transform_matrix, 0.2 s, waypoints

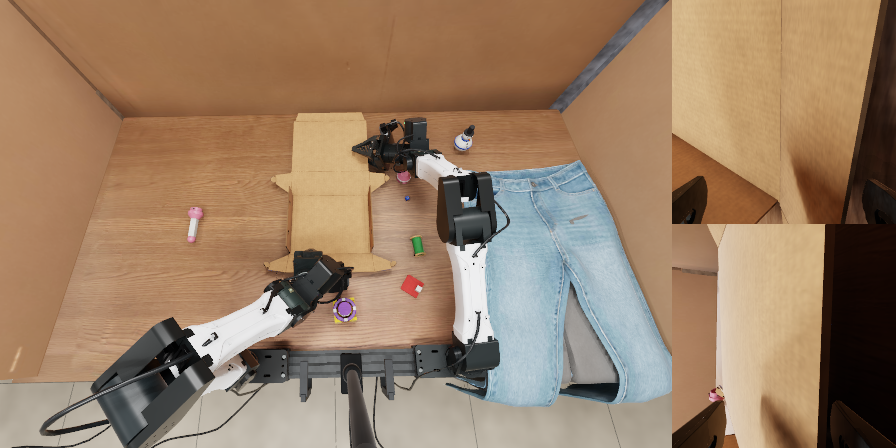R 580 -47 41, 31 89 -34, 4 -37 -93, 45. L 238 94 51, 61 -2 -79, -79 2 -61, 71. Camera 43 25 826, 36 0 -93, -3 -100 -1
right matrix: 0.951 0.041 0.306 0.580 -0.269 -0.373 0.888 -0.047 0.150 -0.927 -0.344 0.041; gripper: 0.045
left matrix: -0.023 -0.793 0.609 0.238 -1.000 0.016 -0.017 0.094 0.004 -0.609 -0.793 0.051; gripper: 0.071

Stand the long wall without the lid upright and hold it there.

right matrix: 0.952 0.045 0.304 0.579 -0.266 -0.374 0.888 -0.047 0.154 -0.926 -0.344 0.041; gripper: 0.046
left gripper: 0.031
